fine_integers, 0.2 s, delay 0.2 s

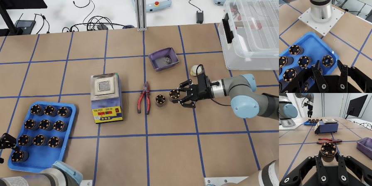R 477 -146 75, 6 88 -47, 100 -6 0, 50. L 235 598 84, -29 -22 -93, -61 79 0, 70. Camera 179 -8 793, 41 4 -91, -3 -100 -6
47738,-14638,7456,-16165,-15170,-9709,4976,23478,59768,8406,8970,-26286,1680,6966

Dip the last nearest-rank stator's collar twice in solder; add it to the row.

47756,-14644,4122,-16156,-15144,-9700,999,23268,59406,6132,8945,-26269,1709,7006
